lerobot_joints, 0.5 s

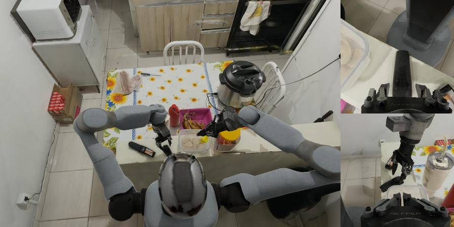R joints -80 -32 37 121 80 -5 -50, 339 -134 204, 7 74 -67, 100 -9 0, 5. L joints 128 66 -76 -103 -38 -8 58, 346 45 32, -25 -13 -96, -46 89 0, 53. Camera -128 30 1229, 51 -2 -86, -7 -100 -2
{"right_j1.pos": -79.9, "right_j2.pos": -32.2, "right_j3.pos": 37.0, "right_j4.pos": 120.5, "right_j5.pos": 79.7, "right_j6.pos": -4.6, "right_j7.pos": -49.5, "right_grip.pos": 5, "left_j1.pos": 128.0, "left_j2.pos": 65.9, "left_j3.pos": -75.7, "left_j4.pos": -102.7, "left_j5.pos": -37.7, "left_j6.pos": -7.9, "left_j7.pos": 58.3, "left_grip.pos": 52}

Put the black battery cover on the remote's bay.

{"right_j1.pos": -79.9, "right_j2.pos": -32.2, "right_j3.pos": 37.0, "right_j4.pos": 120.5, "right_j5.pos": 79.7, "right_j6.pos": -4.6, "right_j7.pos": -49.5, "right_grip.pos": 4, "left_j1.pos": 128.9, "left_j2.pos": 66.1, "left_j3.pos": -75.3, "left_j4.pos": -102.6, "left_j5.pos": -37.0, "left_j6.pos": -7.6, "left_j7.pos": 57.5, "left_grip.pos": 53}
